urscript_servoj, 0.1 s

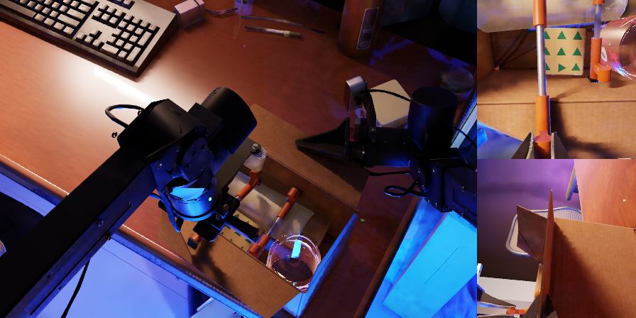R joints 8 126 81 25 -76 59, 468 -69 133, 8 99 -7, 17 -9 -98, 3. L joints -37 111 114 -83 -3 -2, 323 69 174, 13 -6 -99, -56 -83 -2, 13. Camera -5 6 874, 52 3 -86, 2 -100 -2
servoj([0.1386, 2.1912, 1.4148, 0.4324, -1.3269, 1.0244]) # right
rq_move(247) # right
servoj([-0.6456, 1.9343, 1.9872, -1.4495, -0.0438, -0.0364]) # left
rq_move(216) # left

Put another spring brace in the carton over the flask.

rq_move(255) # right
servoj([-0.6420, 1.9395, 1.9838, -1.4438, -0.0194, -0.0308]) # left
rq_move(255) # left
